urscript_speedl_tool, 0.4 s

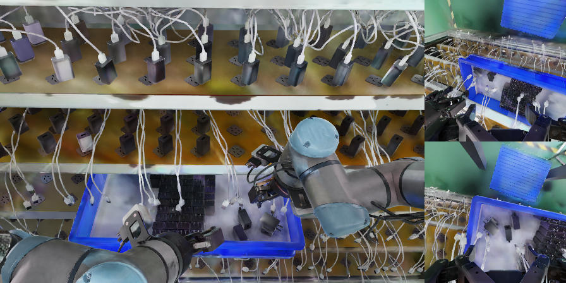R 164 676 479, -5 96 26, -98 0 -20, 87. L -33 597 333, 28 70 66, -93 38 -2, 88. Camera 661, 1 70 71, 100 -1 0

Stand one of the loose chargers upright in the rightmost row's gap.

speedl(in_tool([0.029, 0.090, 0.136, 0.00, 0.14, -0.10]), a=5) # right
rq_move(0) # right
speedl(in_tool([0.000, 0.000, 0.000, 0.00, 0.00, 0.00]), a=5) # left
rq_move(0) # left
